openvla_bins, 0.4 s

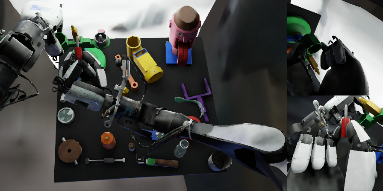R -163 -98 729, -43 -61 67, 86 -5 50, 14, tips 43 86 59, 44 47 64, 24 70 -1, 38 69 -17, 50 68 -32. L -240 -155 826, 32 30 90, -8 -94 34, 42, tips 22 -101 77, 22 -31 79, 20 -72 15, 37 -71 4, 53 -69 -8. Camera 854, 0 -37 -93

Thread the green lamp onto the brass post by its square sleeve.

118 147 160 81 115 128 0 128 128 128 128 128 128 128 128 128 128 128 128 128 128 128 128 131 135 128 126 128 0 128 128 128 128 128 128 128 128 128 128 128 128 128 128 128
